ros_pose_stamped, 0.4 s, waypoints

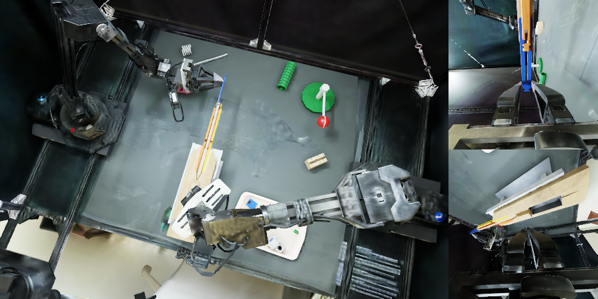R -150 59 194, 30 34 -89, -86 50 -10, 0. L 208 85 120, 0 -100 0, 2 0 -100, 20. Camera -204 -40 936, 24 7 -97, 26 -97 0
right_pose: {position: {x: -0.1497, y: 0.0589, z: 0.1938}, orientation: {x: -0.493, y: 0.839, z: 0.071, w: 0.219}}
right_gripper: {position: 0.0000}
left_pose: {position: {x: 0.2078, y: 0.0850, z: 0.1204}, orientation: {x: 0.006, y: 0.709, z: -0.706, w: 0.004}}
left_gripper: {position: 0.0204}

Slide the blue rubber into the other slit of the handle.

right_pose: {position: {x: -0.1741, y: 0.0636, z: 0.1753}, orientation: {x: -0.537, y: 0.803, z: 0.043, w: 0.254}}
left_pose: {position: {x: 0.2078, y: 0.0850, z: 0.1205}, orientation: {x: 0.007, y: 0.708, z: -0.706, w: 0.005}}
left_gripper: {position: 0.0000}
